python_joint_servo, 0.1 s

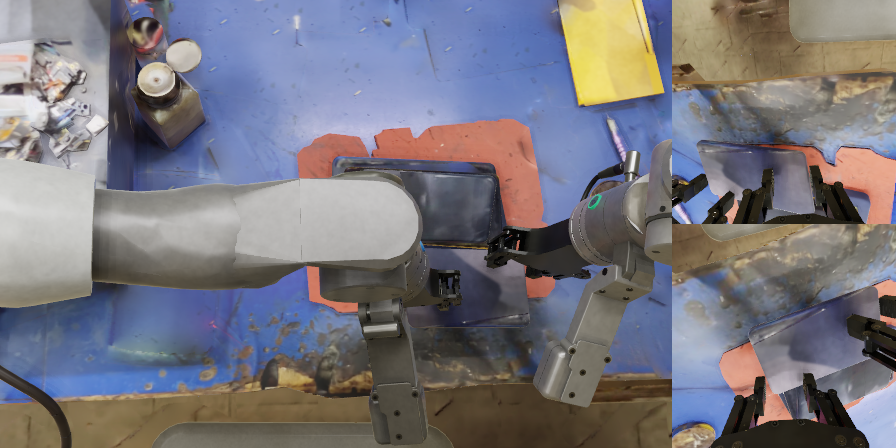R joints 42 63 -67 -108 -37 -34 56, 334 -207 64, 6 26 -96, 18 95 27, 35. L joints -71 11 101 -95 20 0 -62, 297 -113 65, 0 -27 -96, -2 96 -27, 35. Camera 143 -7 875, 27 -3 -96, -1 -100 3
right.servo_j([0.736, 1.102, -1.168, -1.888, -0.652, -0.586, 0.982])
right.gripper.move(0.035)
left.servo_j([-1.244, 0.193, 1.771, -1.651, 0.352, -0.005, -1.083])
left.gripper.move(0.035)

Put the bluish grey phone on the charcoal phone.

right.servo_j([0.783, 0.998, -1.162, -1.799, -0.617, -0.605, 1.020])
right.gripper.move(0.034)
left.servo_j([-1.263, 0.220, 1.752, -1.591, 0.348, -0.104, -1.046])
left.gripper.move(0.034)
